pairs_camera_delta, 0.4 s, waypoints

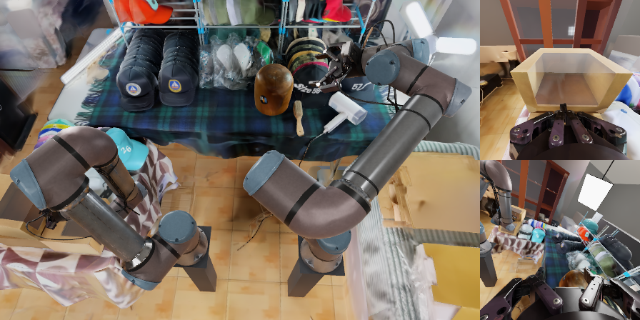R 234 -286 1000, -70 -7 72, 23 -96 13, 87. L -741 215 1213, -79 23 57, 13 -84 53, 1. Camera 1198, -2 -53 -85

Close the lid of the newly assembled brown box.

R: rotation rx=-0.1 ry=+0.1 rz=+0.0 grip=+1 | L: position x=+1 y=+0 z=-1 rotation rx=-0.2 ry=-0.5 rz=+0.3 grip=-1
